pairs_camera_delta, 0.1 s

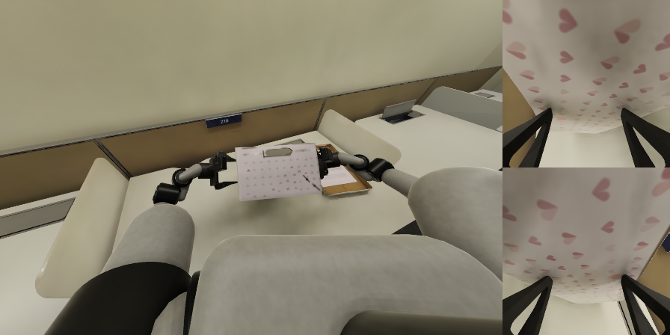R 202 -7 574, -91 18 37, -9 -97 25, 85. L -65 15 554, 86 3 52, 11 96 -24, 84. Base. Camera 642, 0 -69 -72

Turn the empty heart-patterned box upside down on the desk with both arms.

R: position x=+0 y=-9 z=-4 rotation rx=-7.9 ry=+0.1 rz=+0.8 grip=+1 | L: position x=-1 y=-13 z=+1 rotation rx=-8.0 ry=+3.1 rz=-1.0
